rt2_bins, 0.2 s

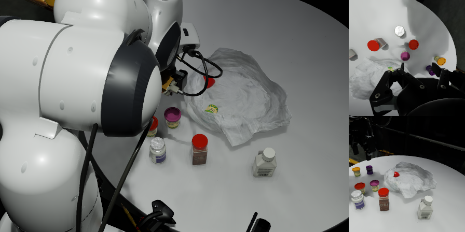R 488 137 209, 4 9 -100, 4 100 9, 79. Camera -90 -233 1101, 48 27 -83, 48 -87 0

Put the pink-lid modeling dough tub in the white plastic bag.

0 136 119 94 121 130 117 38
